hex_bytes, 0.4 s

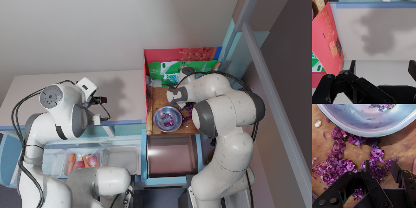R 153 1056 625, 1 100 2, -63 -1 78, 40. L -313 731 448, 0 88 48, -100 2 -3, 87. Camera 1136, -2 86 51, 100 2 0

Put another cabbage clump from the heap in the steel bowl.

8008017FF8008008008B3800800800800800800016
